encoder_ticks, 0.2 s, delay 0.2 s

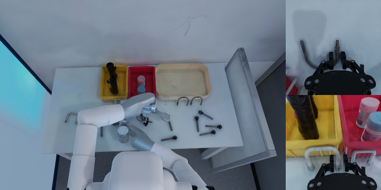R joints 31 -6 -65 -71 46 11 -64, 529 101 48, 91 2 -42, 2 -100 0, 20. L joints -92 -1 118 -67 -42 47 -52, 427 -32 14, 0 0 -100, -99 17 0, 15. Camera 10 -15 1262, 43 1 -90, 1 -100 0
2400,1975,1306,1238,2567,2174,1325,20,1004,2039,3388,1284,1573,2577,1461,15

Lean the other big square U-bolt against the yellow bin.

2375,1997,1304,1095,2578,2256,1241,20,957,2064,3345,1243,1604,2610,1402,16
